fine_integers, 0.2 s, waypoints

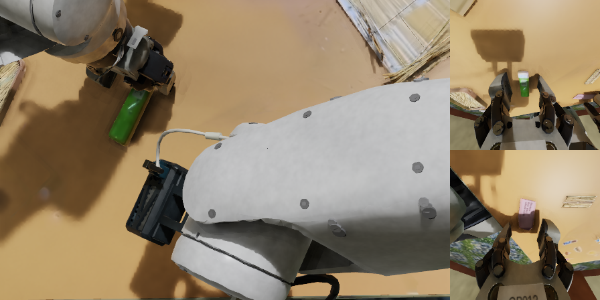R 222 -91 15, 4 11 -99, 93 -36 0, 55. L 392 57 17, 3 -1 -100, -39 -92 0, 54. Camera 149 -203 714, 22 23 -95, 5 -97 -22
22210,-9061,1527,-25347,-17354,-1483,5492,39186,5694,1707,30730,-6205,497,5408

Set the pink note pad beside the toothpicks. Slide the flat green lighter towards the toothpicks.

22308,-9510,4084,-25336,-17348,-1544,5528,39354,6167,4247,30726,-6199,579,5532
